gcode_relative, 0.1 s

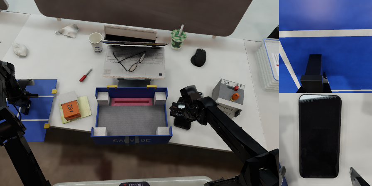R 323 -249 71, 29 -11 -95, -32 -95 1, 87. L 402 496 36, -17 -1 -98, -1 -100 1, 15. Camera 4 8 850, 49 -5 -87, -4 -100 4

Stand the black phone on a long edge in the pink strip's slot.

T1 G91 G1 X0.0 Y0.0 Z0.0 A0.0 B0.0 C0.0 S87.8
T2 G91 G1 X-0.3 Y-0.5 Z-0.2 A-0.4 B-0.1 C-0.1 S0.0
